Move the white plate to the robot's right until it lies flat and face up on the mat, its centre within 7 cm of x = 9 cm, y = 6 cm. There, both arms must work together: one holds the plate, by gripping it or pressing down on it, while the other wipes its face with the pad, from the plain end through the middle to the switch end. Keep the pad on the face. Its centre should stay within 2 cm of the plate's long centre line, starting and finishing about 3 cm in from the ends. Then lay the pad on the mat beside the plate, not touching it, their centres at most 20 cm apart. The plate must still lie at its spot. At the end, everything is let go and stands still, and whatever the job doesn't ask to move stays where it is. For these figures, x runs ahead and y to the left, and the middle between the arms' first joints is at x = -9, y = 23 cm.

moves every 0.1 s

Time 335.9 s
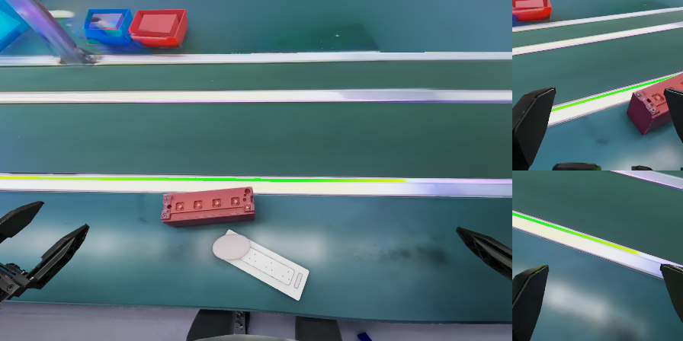C565 R573571264473558577595501533082e570568200 L433574267540528587591497459082e447582203

R489503504500498500500
R479506507500496500500
R457512510498488499500
R441517510497481499500
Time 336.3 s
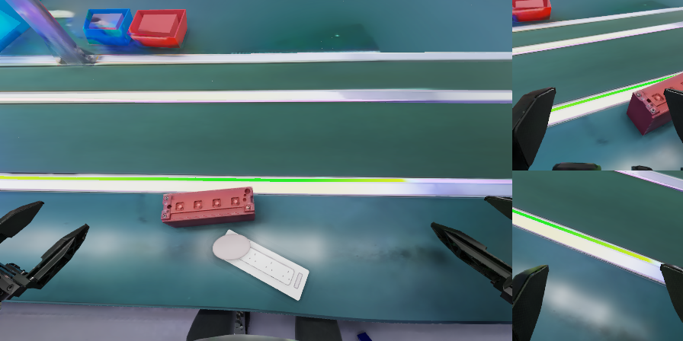C565 R564573267469559575592500539082e570568202 L433574267540528587591497459082e447582203

R428522504496473498500e513472486
R420523497496467500500
R417521492498465502500
R419520488499465503500
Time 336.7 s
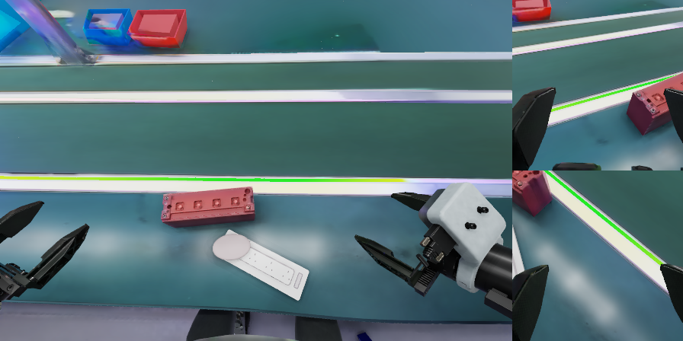C565 R540582266449566554571497570082e577555202 L433574267540528587591497459082e447582203

R422523480498468502500
R426525477497471502500
R433534473495481505500e503477586
R462528478493496505500
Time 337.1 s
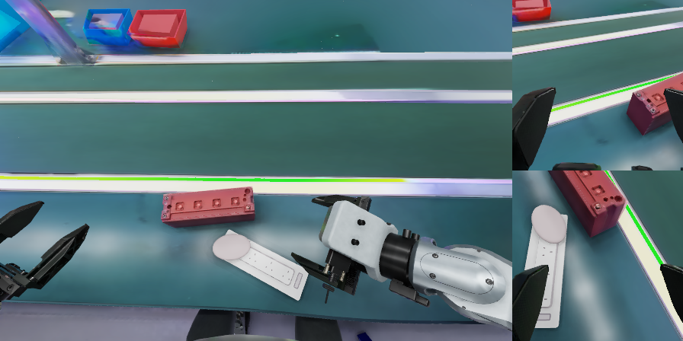C565 R517587263433564538544493590082e583538222 L433574267540528587591497459082e447582203

R482530473488501501500
R495521478490501498500e492477535
R500507486495503497500e490467533
R483522475492504496500e477497560
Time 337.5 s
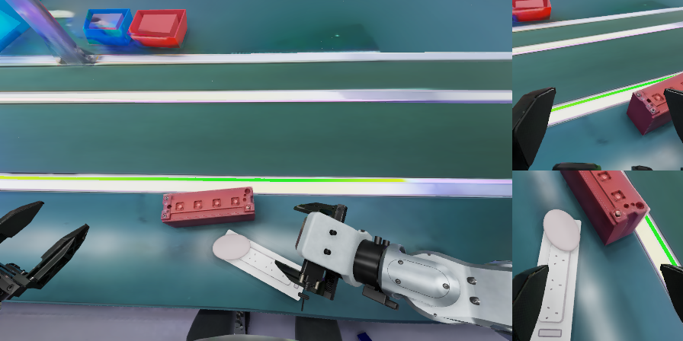C565 R511591262432564537541492591082e580537236 L433574267540528587591497459082e447582203

R475543464487505496500
R471552461487502495500
R488542486496506494500
R490530497501503497500
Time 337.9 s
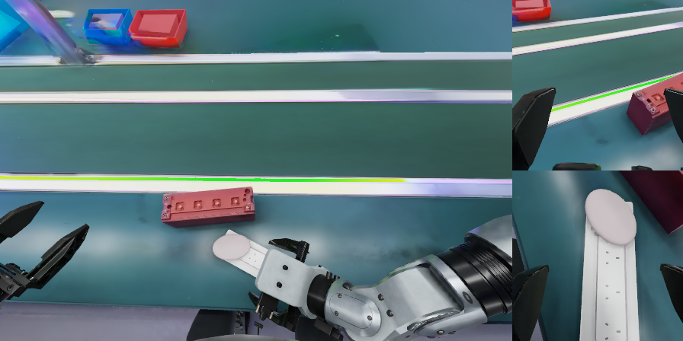C565 R501606250435570529543502590082e569550253 L433574267540528587591497459082e447582203

R496522504502502498500
R496515503
R497506503
R497501501
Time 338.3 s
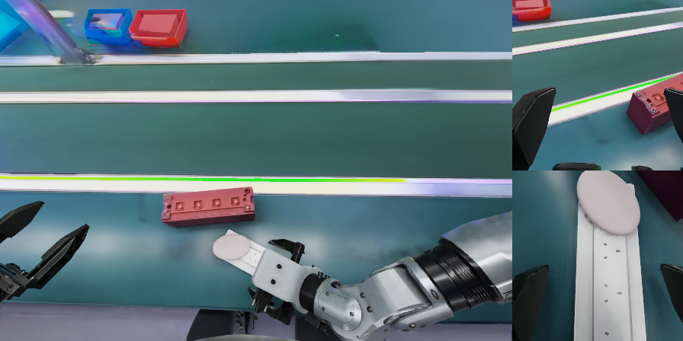C565 R501612251437571532545500590082e567555253 L433574267540528587591497459082e447582203

R497498500
R497497499
R497497499
R497497499
R497497499
R498497499
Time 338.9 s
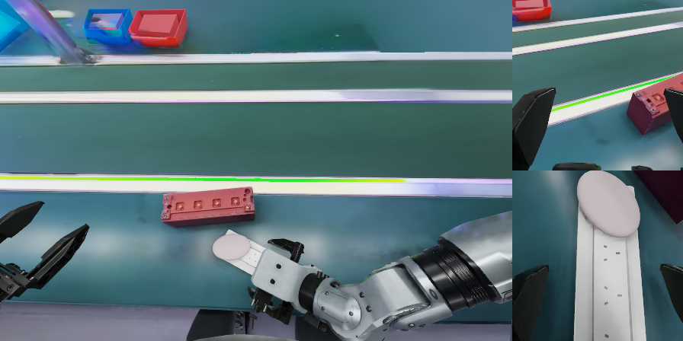C565 R501612251437571532544500590082e567555253 L433574267540528587591497459082e447582203

R499498500
hold
hold
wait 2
R501507502
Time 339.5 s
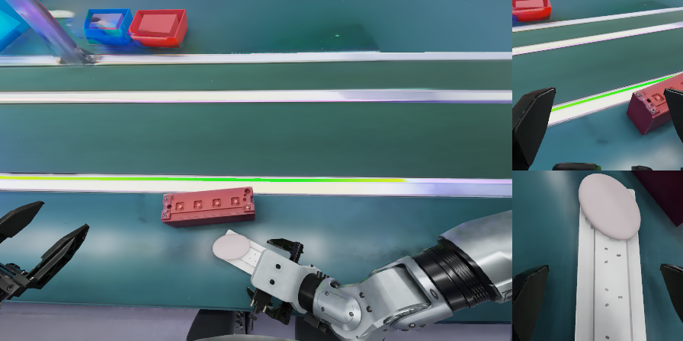C565 R500611251436570531544500590082e567556253 L433574267540528587591497459082e447582203

R502514504
R502517504500501500493
R502516503500501500493
R501512501500500500494
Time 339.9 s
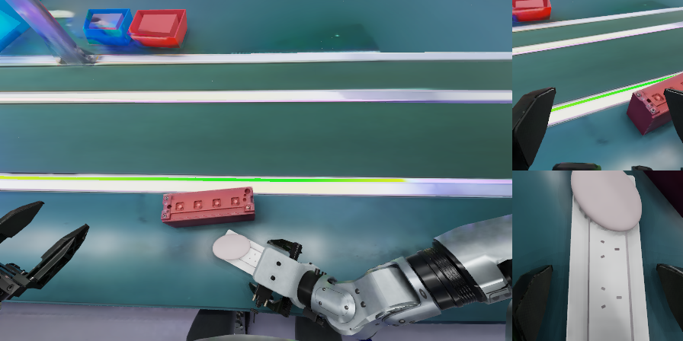C565 R501616252436570532545500589075e567558252 L433574267540528587591497459082e447582203

R501510501
R501506500500500499460
R503506499500500498460
R504506497499500497468
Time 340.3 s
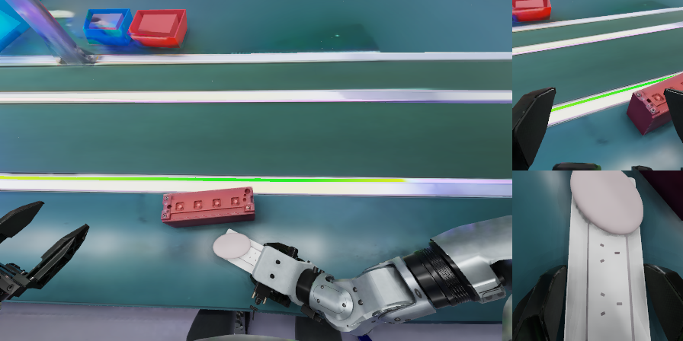C565 R500616253435568533545500589055e566558252 L433574267540528587591497459082e447582203

R504506497499500498474
R504506497499500498474
R504506497499500498474
R504506497499500497490
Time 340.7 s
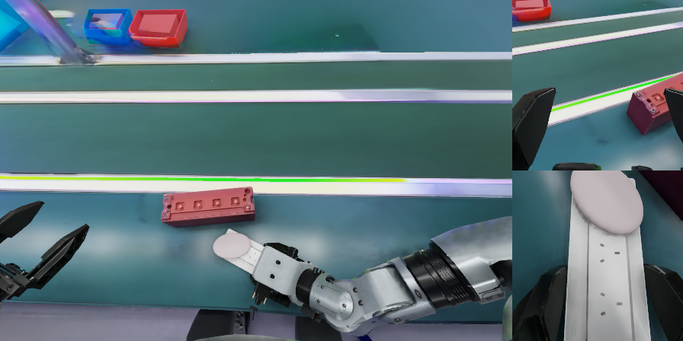C565 R500616253435568533545500589055e566559252 L433574267540528587591497460082e447582203

R504506497499500497490
R504506497499500497490
R504506496498499497490
R504506496498499497490
R504506497499499497490
R504505497
R504505497
R504496499499499497490
R503486500499498497490
R520480499498489498490
R534478498498481501490
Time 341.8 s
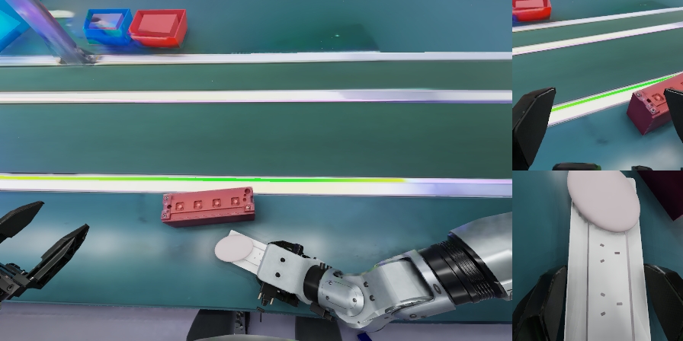C565 R502613253436571528540499592055e568553253 L433574267540528587591497460082e447582203

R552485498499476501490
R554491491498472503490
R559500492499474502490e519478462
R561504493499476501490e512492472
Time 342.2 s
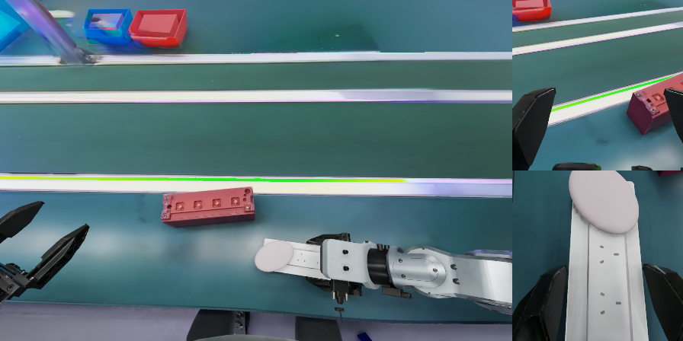C565 R526610252430571507511502599047e579538240 L433574267540528587591497460082e447582203

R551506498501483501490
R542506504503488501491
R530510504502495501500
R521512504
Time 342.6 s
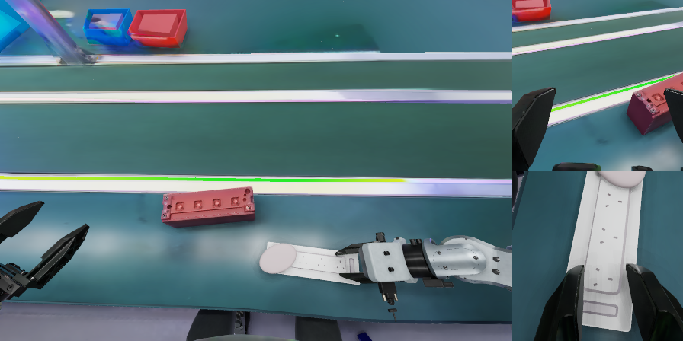C565 R539614251429570497497502600029e580539237 L433574267540528587591497460082e447582203

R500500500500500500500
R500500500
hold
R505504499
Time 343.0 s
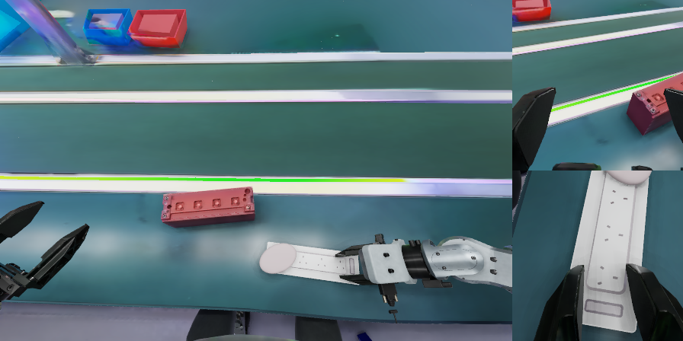C565 R538614250429570496496503600029e580540237 L433574267540528587591497460082e447582203

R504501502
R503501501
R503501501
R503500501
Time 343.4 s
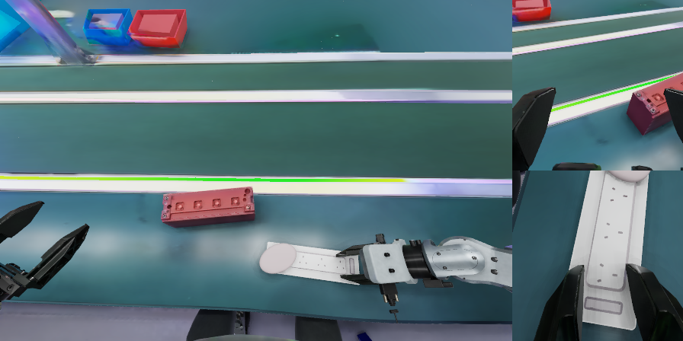C565 R539614250429570496496502600029e580540237 L433574267540528587591497460082e447582203

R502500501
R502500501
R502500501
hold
